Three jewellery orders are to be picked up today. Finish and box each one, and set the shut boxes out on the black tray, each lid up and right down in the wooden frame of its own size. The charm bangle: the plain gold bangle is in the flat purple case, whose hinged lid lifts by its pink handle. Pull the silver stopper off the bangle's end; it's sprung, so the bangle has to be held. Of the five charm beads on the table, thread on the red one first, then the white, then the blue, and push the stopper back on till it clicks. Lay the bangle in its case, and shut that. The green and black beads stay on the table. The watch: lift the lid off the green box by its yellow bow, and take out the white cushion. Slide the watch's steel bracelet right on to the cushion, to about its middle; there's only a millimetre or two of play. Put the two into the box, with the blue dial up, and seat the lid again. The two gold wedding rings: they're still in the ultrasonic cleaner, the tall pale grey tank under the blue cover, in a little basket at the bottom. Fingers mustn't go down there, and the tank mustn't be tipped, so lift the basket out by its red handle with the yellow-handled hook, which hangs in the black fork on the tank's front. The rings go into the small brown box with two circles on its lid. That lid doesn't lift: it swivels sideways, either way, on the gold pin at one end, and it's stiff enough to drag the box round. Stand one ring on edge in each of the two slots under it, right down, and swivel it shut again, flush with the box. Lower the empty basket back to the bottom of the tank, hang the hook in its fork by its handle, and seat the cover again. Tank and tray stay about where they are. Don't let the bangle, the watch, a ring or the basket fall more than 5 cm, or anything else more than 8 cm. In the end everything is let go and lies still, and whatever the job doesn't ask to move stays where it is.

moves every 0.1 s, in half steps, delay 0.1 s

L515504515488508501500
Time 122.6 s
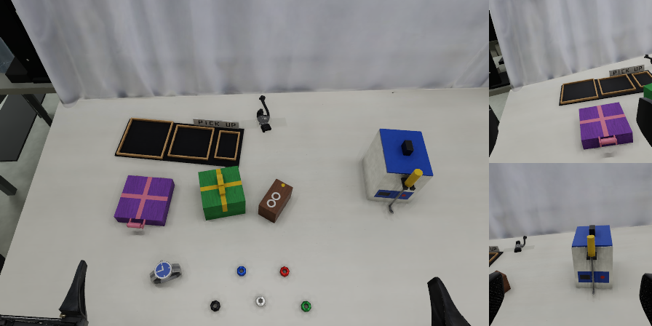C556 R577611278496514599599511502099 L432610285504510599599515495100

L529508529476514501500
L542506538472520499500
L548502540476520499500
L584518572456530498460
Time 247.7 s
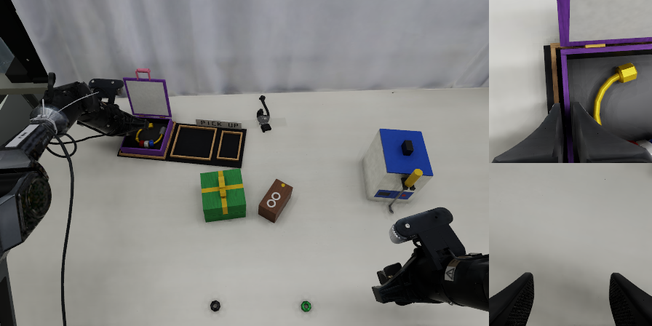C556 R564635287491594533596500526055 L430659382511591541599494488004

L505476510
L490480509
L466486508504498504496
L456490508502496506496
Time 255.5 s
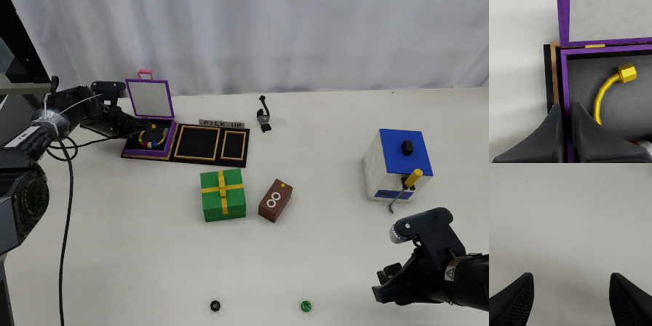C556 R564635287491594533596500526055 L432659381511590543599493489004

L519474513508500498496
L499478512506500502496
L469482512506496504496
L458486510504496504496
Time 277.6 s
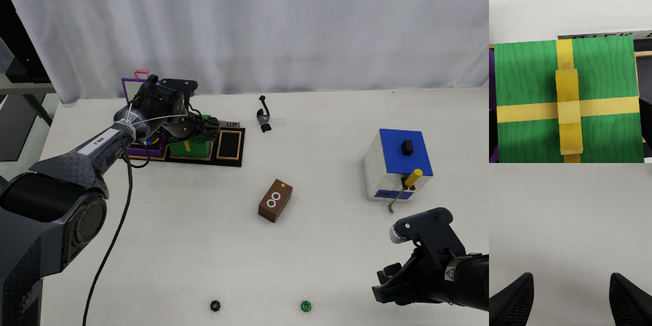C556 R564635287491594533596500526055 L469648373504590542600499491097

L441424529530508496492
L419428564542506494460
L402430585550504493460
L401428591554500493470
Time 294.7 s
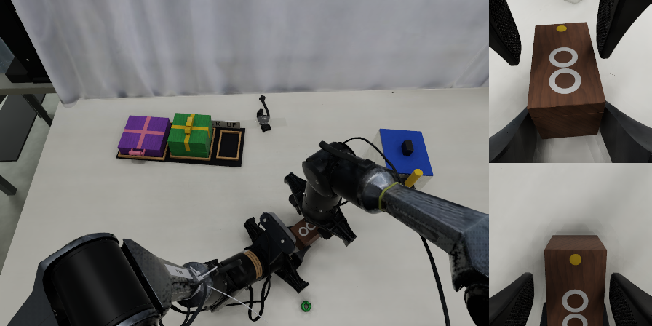C556 R537654317508599506559500419055 L530661310570549552560499420042

R512506501
R510504501
R506502502
R502500502500498500476
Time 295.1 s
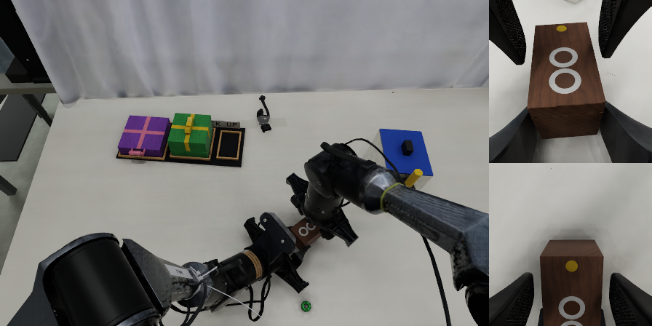C556 R539654317509599506558500419055 L530661310570549552560499420042

R502500502500498500476
R500500500500498500487
R500500500500500500490
R500500500500500500490
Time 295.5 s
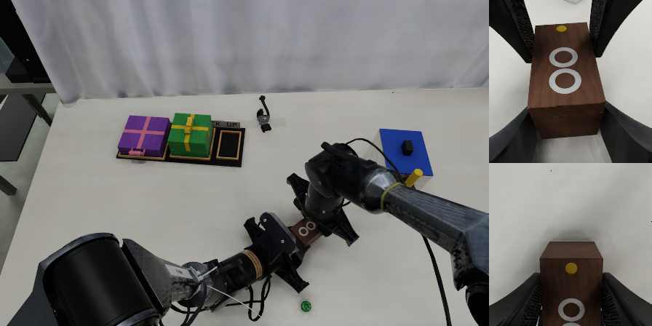C556 R539654317509599506559500419041 L530661310570549552560499420042

R500500500500500500490
R502500498500476500490
R504500496500454500490
R508500494500430498490
R508500492502406496490
R510500493502404498490
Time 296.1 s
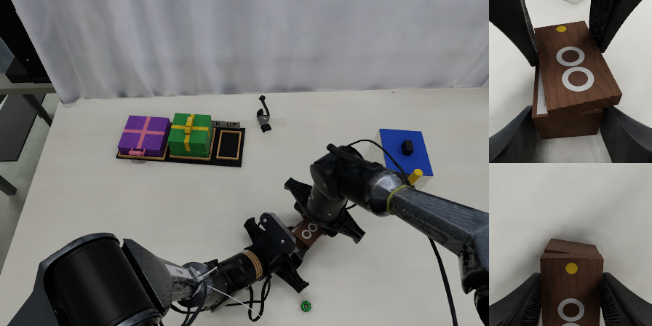C556 R539655317507600508576500435041 L530661310570549552560499420042

R510500493502404498490
R512498495502406498490
R512498497502408498490
R510498499502406498490
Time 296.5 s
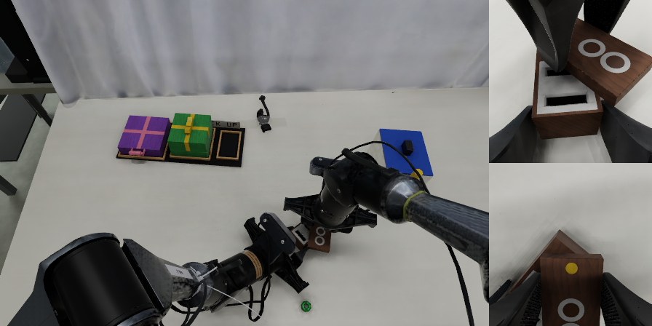C556 R541655316502599510598500483042 L530661310570549552559499420042

R510498501502406500490
R510498503502408500490
R508498504502408500490
R508498504500422500490
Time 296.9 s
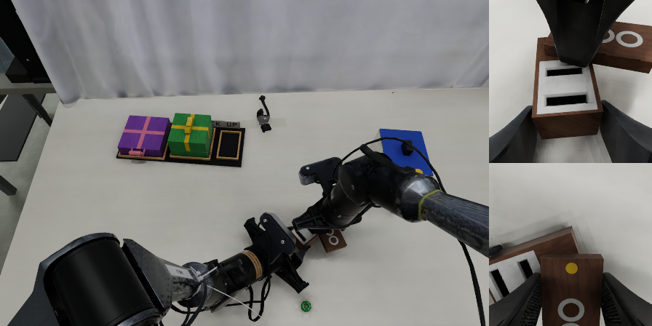C556 R543655316497599510594499535042 L530661310571549551559499420042

R506498504500434500490
R502498502500460502490
R500498502500480502490
R498498502498494502490
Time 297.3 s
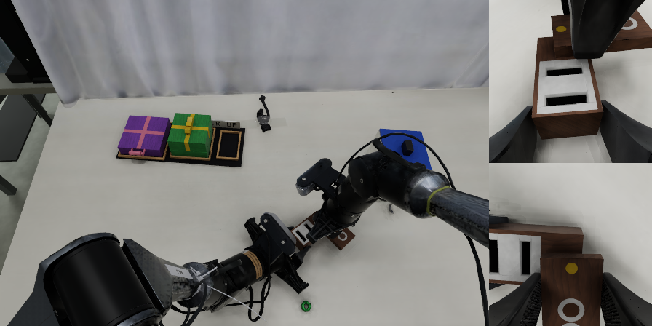C556 R544655316494599509577499564042 L530661310571549551559500419042

hold
hold
R496498502
R496498502
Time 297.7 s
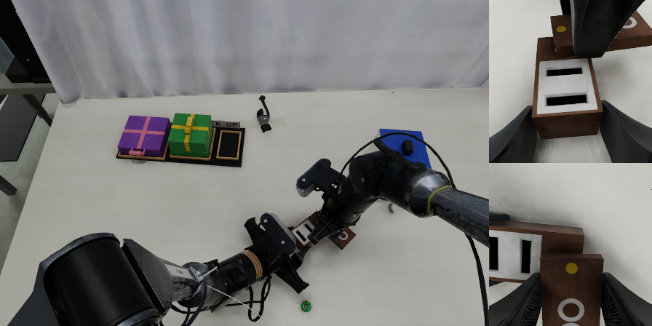C556 R544655316494599508575499566042 L530661310571549551559499419042

R496498502
hold
hold
hold
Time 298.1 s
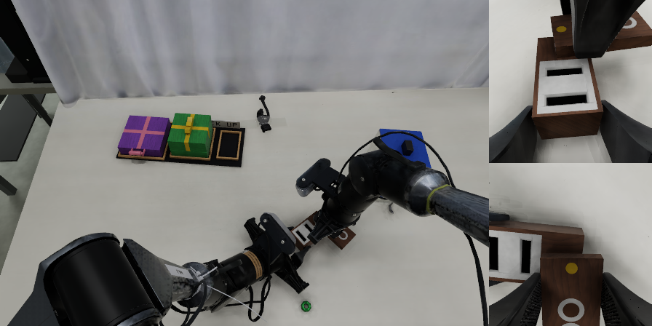C556 R544655316494599508575500566042 L530661310571549551559499419042

hold
R498498500502502502514
R498498500502502500513
R502474498500502500509 L500498500502500500514
R506450498 L500498500502500500511
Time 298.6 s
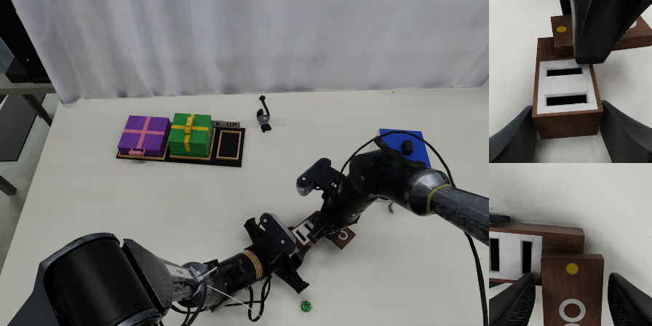C556 R544655316493599508576501565053 L530661310571549551559499419043

R529420517506514502500 L479486489500500502507
R550402535512530505500 L469456488504500496500
R575398558518546509486 L427456492488490509500
R588398570522554509486 L400452505475482517500
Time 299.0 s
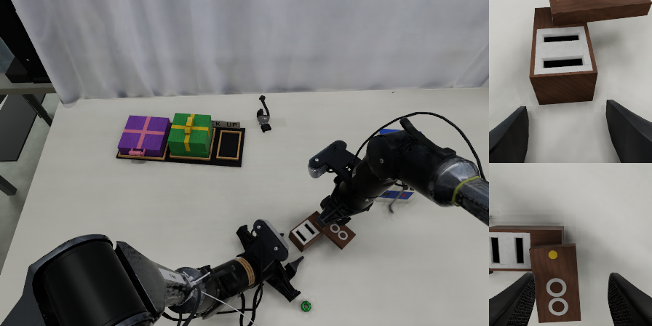C556 R549643320492599512582500557050 L524663306567556549560498420052

R598408577524558507484 L377448524461466526490
R602418581524558505491 L368448533455456530490
R614434578522562503495 L372444533455442528485
R626448574520566501500 L381440532457434526490
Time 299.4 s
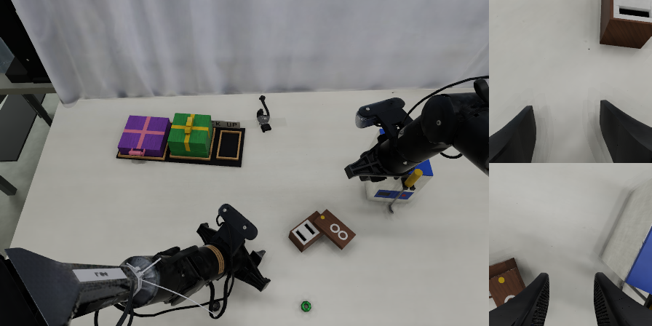C556 R564629334492596528597500526032 L503659306545578543575492435041

R617472556516560499500 L400436533463426518492
R604486543512552499500 L408438533467420514500
R565494527508530498500 L417442530470418510500
R533496516506514496500 L425444526474418505500
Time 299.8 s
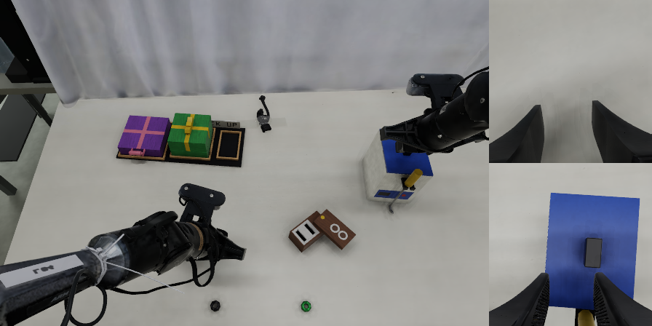C556 R582624343501593536600501492032 L484654308515593533596494474032

R512498509504502496500 L431446524476416501500
R504498506 L433446521478414497500
R504498506 L437448521480412493500
R504498506 L439452521479412489500
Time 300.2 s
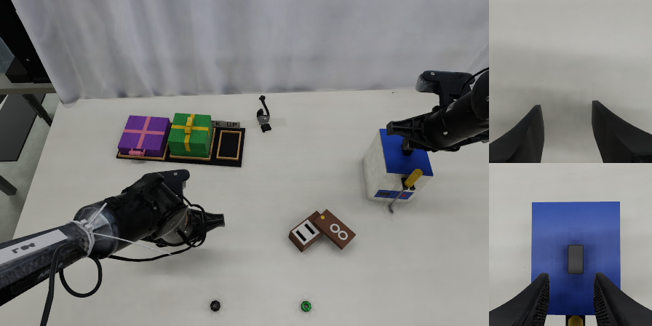C556 R584623344503593536599501488032 L471648310496598519598500522031

R504498506 L451456519483424489500
R502500504 L461462516485436489500
L481474517493460490500
L495480518502480494500
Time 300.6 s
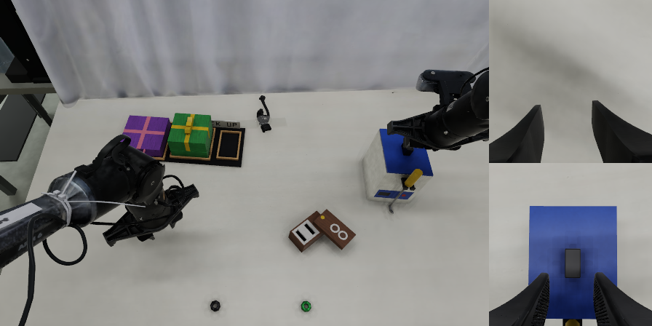C556 R584623344504593537599500489032 L462644310493600504580503559031

L505484520508494494500
L507484522510498495500
L507484522510500495500
L507484522510500495500
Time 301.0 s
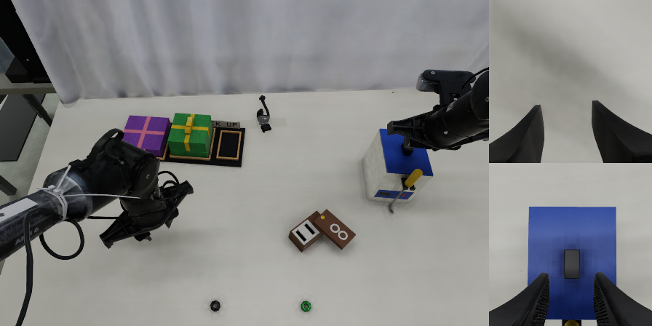C556 R585623344504593538599500489032 L461643310494600502577504564031

L507486520508500496500
L507490516506502496500
L505492510
L502496506
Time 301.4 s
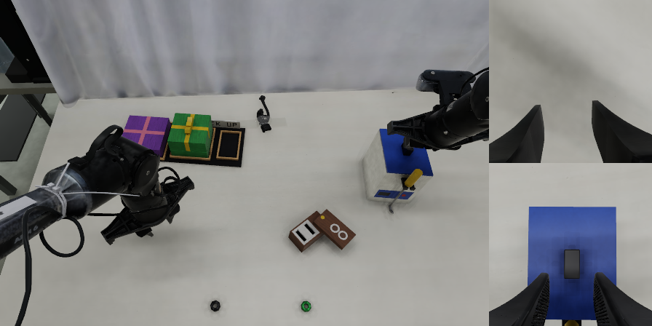C556 R585623344504593538599500489032 L461642311495600504576502564031

L500498504
hold
hold
hold
